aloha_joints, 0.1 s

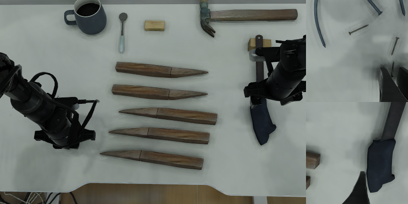R joints 7 123 -58 -1 28 3, 334 -258 89, 2 1 -100, 9 -100 0, 69. L joints -13 128 -41 16 6 -32, 251 239 12, 0 0 -100, 0 -100 0, 16. Camera -5 0 842, 41 3 -91, 0 -100 -3
[-0.230, 2.241, -0.716, 0.287, 0.097, -0.553, 0.16, 0.116, 2.144, -1.014, -0.019, 0.494, 0.059, 0.69]

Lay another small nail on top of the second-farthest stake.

[-0.230, 2.239, -0.720, 0.272, 0.102, -0.537, 0.00, 0.116, 2.144, -1.014, -0.019, 0.494, 0.059, 0.70]
